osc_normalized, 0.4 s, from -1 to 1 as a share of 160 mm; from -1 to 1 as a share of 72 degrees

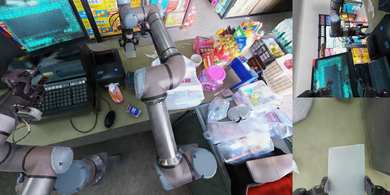R 772 24 93, -18 -2 -98, -12 99 0, 67. L 368 341 412, 96 -22 -20, -19 5 -98, 49. Camera 83 -11 812, 38 -7 -92, -9 -100 4

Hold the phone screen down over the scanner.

[0.003, -0.001, 0.001, 0.000, 0.000, 0.000, 0.37, 0.000, 0.000, 0.000, 0.000, 0.000, 0.000, -0.13]
